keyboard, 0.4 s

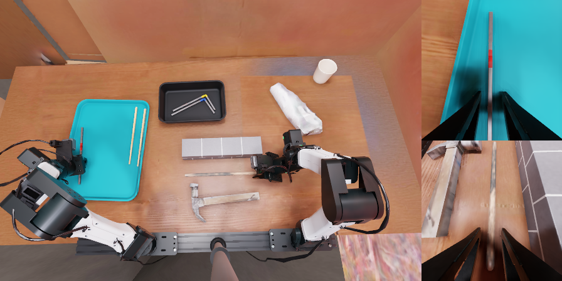R 155 899 210, -68 74 -4, -3 2 100, 34. L -513 894 254, -6 87 49, 99 -1 14, 34. Camera 913, -1 94 35, 100 1 0

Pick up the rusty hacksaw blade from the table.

R> j1 x34 L> r1 x34
